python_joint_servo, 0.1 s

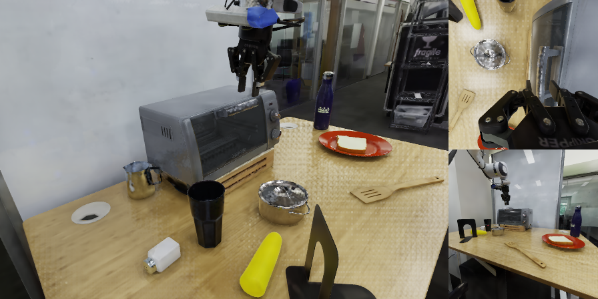R joints -12 24 20 -80 -10 111 95, 719 44 291, 14 1 -99, 99 6 14, 40. Camera 312 519 411, 66 -63 -41, -70 -72 -3
arm.servo_j([-0.214, 0.423, 0.356, -1.395, -0.173, 1.943, 1.651])
arm.gripper.move(0.040)

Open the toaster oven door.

arm.servo_j([-0.207, 0.457, 0.353, -1.439, -0.195, 2.034, 1.683])
